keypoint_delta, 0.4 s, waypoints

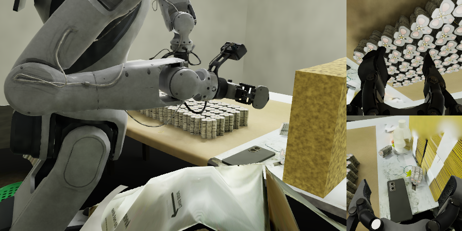R 220 221 865, 86 23 45, 46 -2 -89, 121. L 29 293 1198, 0 100 0, -24 -1 97, 56. Camera 439, 0 31 95, 100 0 0

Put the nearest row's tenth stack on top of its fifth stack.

L598524391517501497481501502
